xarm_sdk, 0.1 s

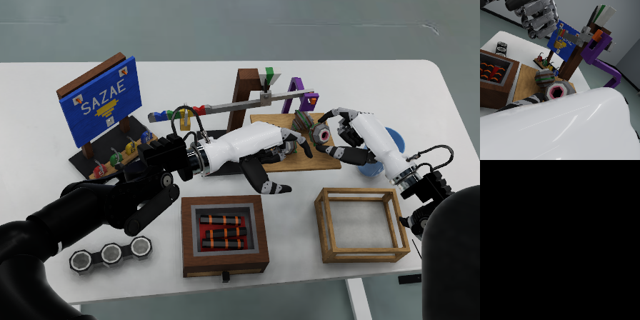R 485 -79 149, 19 97 -15, 89 -11 44, 42, tips -45 117 186, -46 177 203, -49 123 148, -68 130 137, -88 137 128. L 373 -5 203, -49 -83 -25, 75 -55 36, 59, tips 35 101 189, 37 192 199, 43 125 148, 65 130 140, 85 134 133. Camera 21 201 850, 50 -15 -86, -7 -99 13
right.set_servo_cartesian([484.6, -79.1, 149.4, 108.9, -62.4, 152.0])
right.set_gripper_position(375)
right.move_thumb(-44.8, 116.5, 186.0)
right.move_index(-45.8, 177.4, 202.8)
right.move_middle(-49.2, 123.4, 148.4)
right.move_ring(-68.2, 129.8, 137.5)
right.move_little(-87.5, 136.8, 128.1)
left.set_servo_cartesian([373.2, -4.7, 202.9, 124.8, 64.1, 1.5])
left.set_gripper_position(529)
left.move_thumb(35.4, 100.7, 188.9)
left.move_index(37.0, 192.2, 198.9)
left.move_middle(43.3, 125.1, 147.8)
left.move_ring(64.5, 130.0, 140.3)
left.move_little(85.5, 134.2, 132.9)

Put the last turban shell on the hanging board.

right.set_servo_cartesian([482.0, -78.4, 133.1, 110.4, -60.9, 148.6])
right.set_gripper_position(0)
right.move_thumb(-44.8, 116.5, 186.1)
left.set_gripper_position(561)
left.move_index(37.0, 192.0, 199.0)
left.move_middle(43.3, 125.1, 147.7)
